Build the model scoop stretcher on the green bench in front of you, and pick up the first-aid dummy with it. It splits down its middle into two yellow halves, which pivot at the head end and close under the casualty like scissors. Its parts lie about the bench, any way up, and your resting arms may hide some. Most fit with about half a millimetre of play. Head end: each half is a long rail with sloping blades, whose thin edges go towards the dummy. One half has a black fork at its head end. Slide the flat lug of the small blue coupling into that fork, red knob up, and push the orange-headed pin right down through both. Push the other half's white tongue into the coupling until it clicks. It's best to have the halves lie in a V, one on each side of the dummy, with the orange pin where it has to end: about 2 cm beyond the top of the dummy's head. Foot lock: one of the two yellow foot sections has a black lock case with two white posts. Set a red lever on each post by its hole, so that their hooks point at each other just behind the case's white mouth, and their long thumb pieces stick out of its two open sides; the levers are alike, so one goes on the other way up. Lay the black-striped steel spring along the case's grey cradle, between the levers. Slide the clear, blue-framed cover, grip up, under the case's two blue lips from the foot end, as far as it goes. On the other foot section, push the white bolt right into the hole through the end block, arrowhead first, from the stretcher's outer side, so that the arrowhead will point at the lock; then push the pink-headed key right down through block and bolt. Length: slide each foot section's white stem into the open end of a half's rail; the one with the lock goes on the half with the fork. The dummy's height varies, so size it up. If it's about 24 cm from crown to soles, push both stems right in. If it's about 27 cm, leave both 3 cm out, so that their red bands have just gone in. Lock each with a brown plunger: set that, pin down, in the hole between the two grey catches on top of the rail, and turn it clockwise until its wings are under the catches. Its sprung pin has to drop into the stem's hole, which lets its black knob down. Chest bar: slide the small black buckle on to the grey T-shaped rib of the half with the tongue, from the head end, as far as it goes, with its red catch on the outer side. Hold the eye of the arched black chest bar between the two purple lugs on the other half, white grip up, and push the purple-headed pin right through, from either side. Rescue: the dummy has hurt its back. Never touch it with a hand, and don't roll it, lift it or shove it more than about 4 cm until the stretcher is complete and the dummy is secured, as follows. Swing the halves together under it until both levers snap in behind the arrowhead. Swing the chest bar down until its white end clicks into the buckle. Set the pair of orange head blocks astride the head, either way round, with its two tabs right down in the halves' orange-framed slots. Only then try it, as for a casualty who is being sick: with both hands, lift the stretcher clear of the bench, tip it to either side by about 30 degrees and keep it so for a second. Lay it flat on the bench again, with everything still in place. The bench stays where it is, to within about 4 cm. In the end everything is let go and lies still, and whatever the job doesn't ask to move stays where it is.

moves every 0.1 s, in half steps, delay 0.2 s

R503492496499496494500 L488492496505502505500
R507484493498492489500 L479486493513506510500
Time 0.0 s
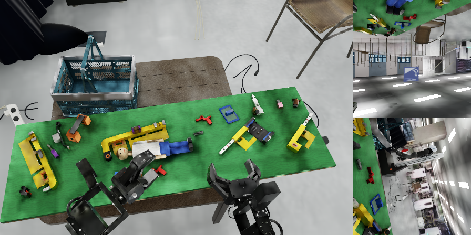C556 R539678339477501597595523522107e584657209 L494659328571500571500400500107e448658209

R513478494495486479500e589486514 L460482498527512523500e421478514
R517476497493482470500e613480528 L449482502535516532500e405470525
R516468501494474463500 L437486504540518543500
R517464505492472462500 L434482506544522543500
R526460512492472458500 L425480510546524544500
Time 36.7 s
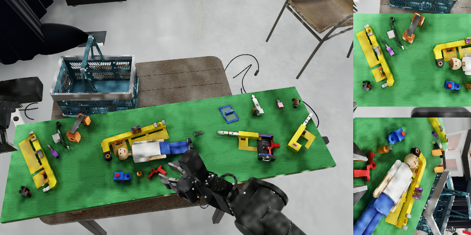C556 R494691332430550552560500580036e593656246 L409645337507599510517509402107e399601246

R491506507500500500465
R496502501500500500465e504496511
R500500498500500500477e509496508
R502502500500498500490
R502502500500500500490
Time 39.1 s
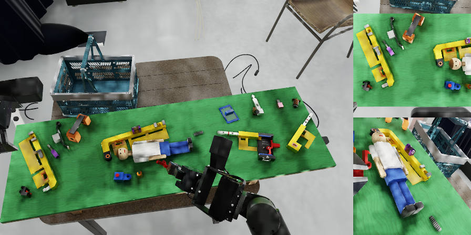C556 R500686332447560559575567499010e574660231 L409645337507599510517509402107e399601246

R521502493461542528490e510500487
R519504493461542526490
R515502492459542526490
R513498492459542528490e500500500
R513500494461542528491e505500507
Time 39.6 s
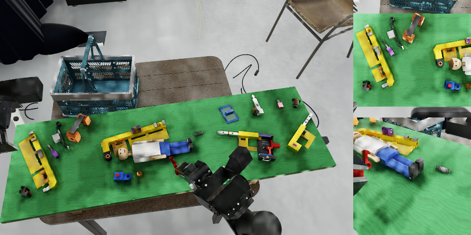C556 R506687331454570555546572448010e574660227 L409645337507599510517509402107e399601246

R515502496463540529491
R511502498466538525490
R508504499468536523490e499500520
R500508500477524517490e507500521
R502512502486514510490
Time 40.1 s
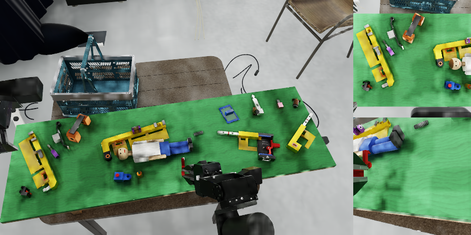C556 R510689328455577546503553415010e573660227 L409645337507599510517509402107e399601246

R500508502495506505491
Re505500505
Re509500506
hold
R498496502
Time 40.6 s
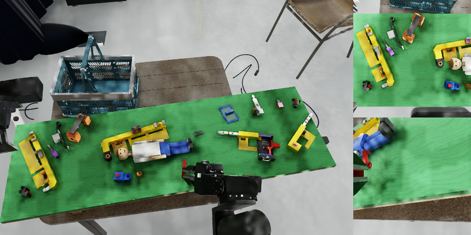C556 R511691328454578543492545411010e573660230 L409645337507599510517509402107e399601246

R500496502
R500496502
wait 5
R500506502
R500512502
R500514500500498502490e532500517
R500512498e541498523
R502510500
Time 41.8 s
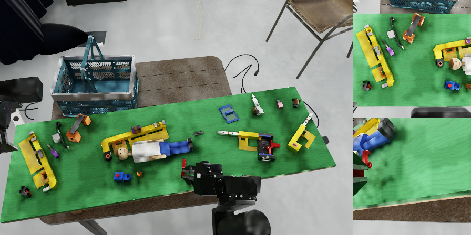C556 R510692328453577544491545411010e574660230 L409645337507599510517509402107e399601246

R496504499
Re509498508
Re509498508
hold
hold
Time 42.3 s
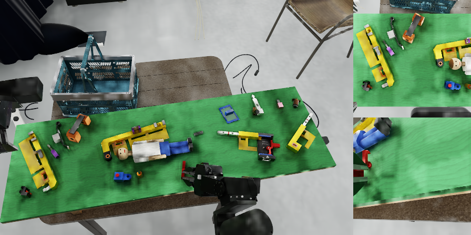C556 R510693328453577543492545411010e580660233 L409645337507599510517509402107e399601246

hold
R500500500500500500515
R500500500500500500515
R500500500500500500512
hold
hold
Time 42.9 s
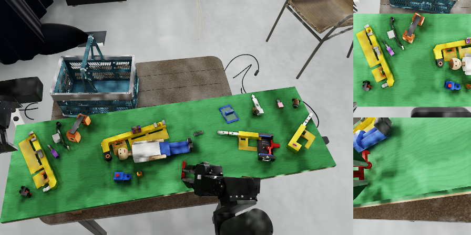C556 R510693328453577543492545411022e580660234 L409645337507599510517509402107e399601246

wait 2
R505492497
R509482493
R514472488e536496514
R517466484e544494519
R512456488
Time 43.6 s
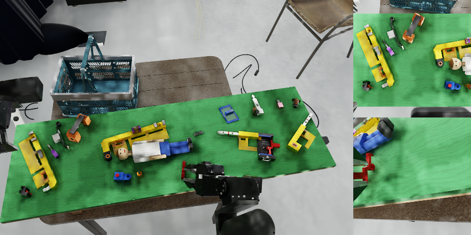C556 R511691327453577543492545411023e581660234 L409645337507599510517509402107e399601246

R508454489
R505472495
R502490498e515496510
Re513496508
hold
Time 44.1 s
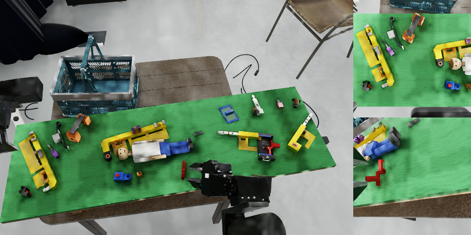C556 R514683325453577543492545411023e587659236 L409645337507599510517509402107e399601246

hold
hold
R521484497 L506492501503504492500
R543470497 L512484500508508487500
R565478500 L519486497517514472495
R573490501 L529494495522520461495
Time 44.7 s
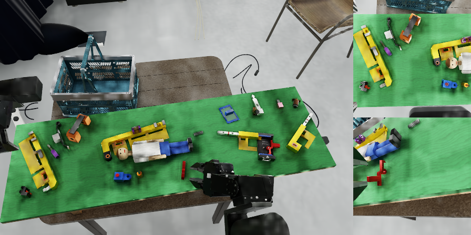C556 R516680325452577543492545411023e590658237 L410644337510599512515510402107e398601245

R548498502e542488492 L534502491526516451492
R520500501e522494501 L540508492527512446494
L544516489523506443492
L549520487520502440494
L553524486516498440492
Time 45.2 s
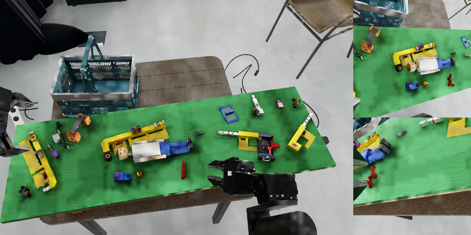C556 R527678325453577543492545411023e599656236 L421642337551581529509529405098e395605235

L553526488514492439495
L559530487508488438492
L561532487504484438494
L563532488500480437491
L563530486496480439494
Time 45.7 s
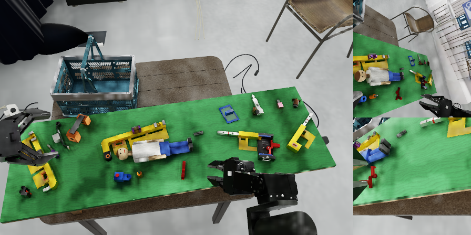C556 R527678325453577543492545411023e599656236 L435644335582538543532532411088e397616227

L565532484491478440492e522548465
L565530486487474441495
L568536482481474444492
L568532482479474444494
L565532484474472445491
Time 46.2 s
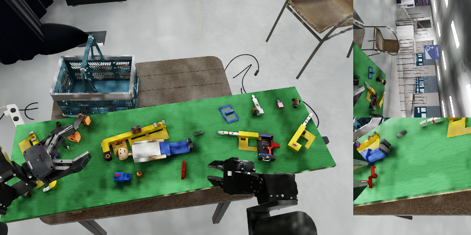C556 R527678325453577543492545411023e599656236 L449649334579495562562502421076e402628219

L565530486472472449494
L565530484467474450492
L563530484463474452495
L563530484459476455500
L563528486456478457500
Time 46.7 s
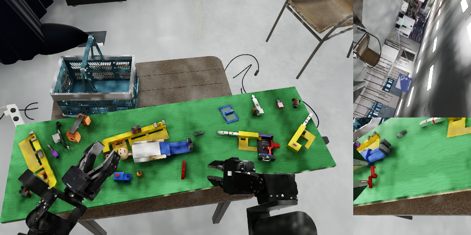C556 R527678325453577543492545411023e599656236 L463655332552482583571454446065e410638210

L561526487454478458500e545534471
L559526487454480460500e551536474
L555524488452482460500
L552522490449484462500
L552518492449486466500
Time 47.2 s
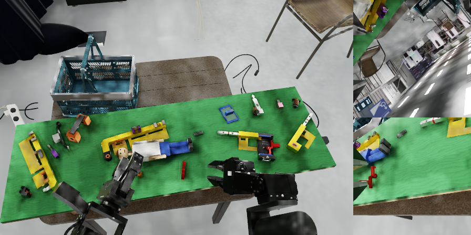C556 R527678325453577543492545411023e599656236 L477663330530506595554416488064e420646204

L552518494448490467500
L549516496447492467500
L545514497446494469500
L543514499446498471500
L540514502446500471500
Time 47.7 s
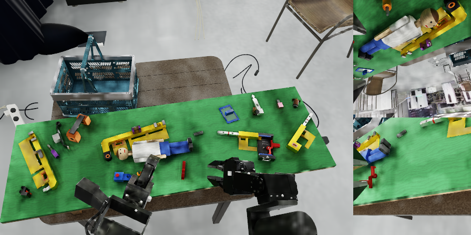C556 R527678325453577543492545411023e599656236 L489672327527545585526412539064e430652207

L536514506446502471500
L534514505446504471500e541508561
L525512508453506476500
L521510507459508477500
L515514508472506485500
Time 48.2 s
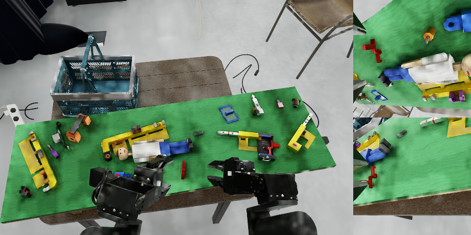C556 R527678325453577543492545411023e599656236 L499678325544573552509439579064e439655220

L512514512483502491500e488488539
L511510506492502497500e482488523
L499504504
hold
hold
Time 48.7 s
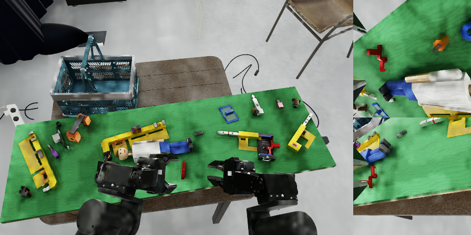C556 R527678325453577543492545411023e599656236 L502681327553577536507454589064e440654229

hold
hold
L504520501500502500461
L508540503500502500461
L513550506498502500472
L519546509498502500490e500496514
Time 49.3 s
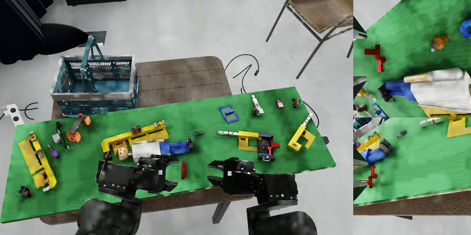C556 R527678325453577543492545411023e599656236 L503684327553577536508453588044e440654229

L521532509e499494518
L513522508
L505510505500500500475
L506502501500500500475
L504498501500500500485
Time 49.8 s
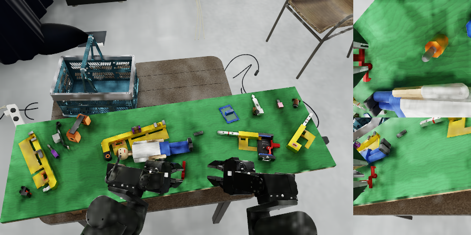C556 R527678325453577543492545411023e599656236 L506693329553577535509454589020e441653231

L502500500500500500490
L502500500500500500491
L502500500500500500491
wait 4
L502486500503504505491
L500474500507506509491
L500470500517514521491
L498478500524520530491
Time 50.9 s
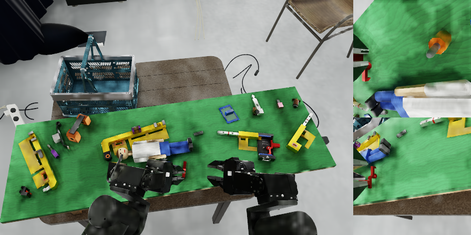C556 R527678325453577543492545411023e599656236 L506691329552578535511453588011e441653232

L500484498528526539491
L500488500532528544491
L502490498534530544491
L500494498534530544491
L500496498533530546491
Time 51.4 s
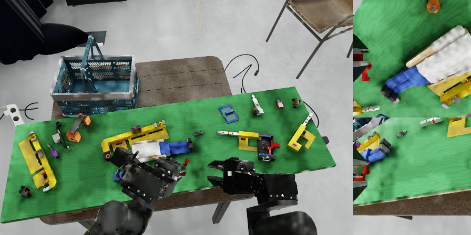C556 R527678325453577543492545411023e599656236 L506687330534582546543443570011e436650235

L502498498531530545491
L502498498532530544491
L500500500534530544491
L500502498533530546491
L500502498531530545491
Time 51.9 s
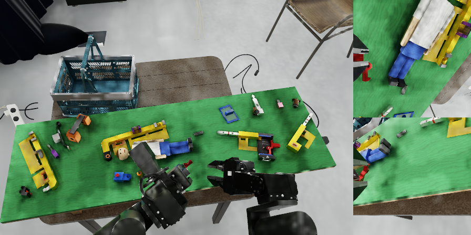C556 R527678325453577543492545411023e599656236 L506686330516575564580452537011e431646239

L500504498531530545491
L500506500532530544491
L500512498528528541491
L498514500527524537491
L498518500518516525491
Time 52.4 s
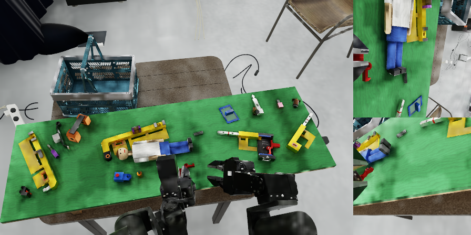C556 R527678325453577543492545411023e599656236 L507687330508559581598483502011e428643242

L496524499510510516491
L498514500505504507491
L498504500
hold
hold
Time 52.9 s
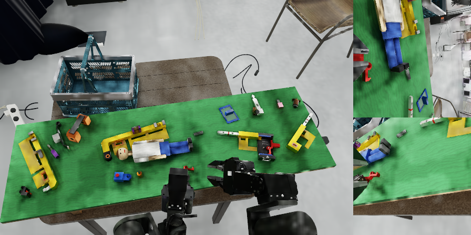C556 R527678325453577543492545411023e599656236 L507691330508550586600500490011e428642243

hold
L500506498
L500512498
L502516498
L502516498
L502514498498500500490
L503510496
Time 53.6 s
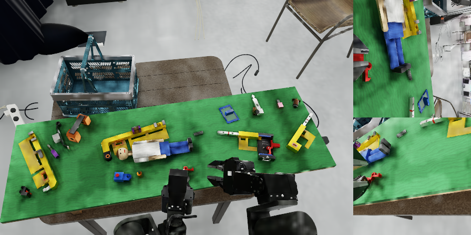C556 R527678325453577543492545411023e599656236 L507692330508549587600500491011e428643243

L502504498
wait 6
L500502498500500500525
L500502498500500500525
L500500498500500500520
L500498500500500500506
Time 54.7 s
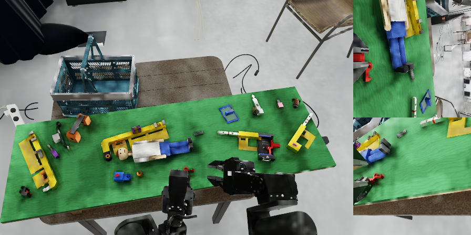C556 R527678325453577543492545411023e599656236 L507694330508550586600499491021e429643242

hold
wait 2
L499490494
L498484488
L497476479
L496470475
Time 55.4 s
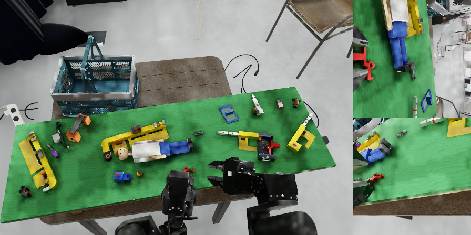C556 R527678325453577543492545411023e599656236 L507693329508550586600499491034e428643242

L498466475
L496464477
L498476488
L496488499
L497496504
